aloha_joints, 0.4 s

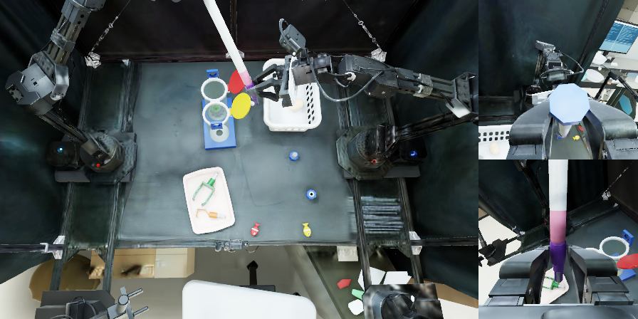R joints -10 -25 16 10 31 13, 44 -43 417, 6 93 -37, 91 -20 -36, 19. L joints 42 0 -35 -69 66 31, 137 38 606, -31 -95 -4, -91 28 32, 14. Camera -320 -10 1021, 29 0 -96, -1 -100 0
[0.734, 0.007, -0.603, -1.209, 1.149, 0.544, 0.23, -0.175, -0.432, 0.272, 0.179, 0.533, 0.220, 0.32]

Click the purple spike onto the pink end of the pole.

[0.738, 0.007, -0.607, -1.213, 1.143, 0.536, 0.00, -0.163, -0.434, 0.281, 0.159, 0.534, 0.239, 0.72]
